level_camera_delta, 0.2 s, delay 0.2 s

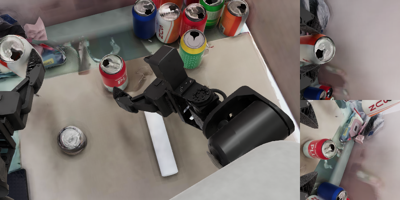R -50 745 343, -61 55 57, 68 1 73, 92. L -262 620 330, -1 25 97, 100 0 1, 62. Camera 885, 0 94 35, 100 0 0

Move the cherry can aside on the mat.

R495499502501499500500 L500500500500500500459
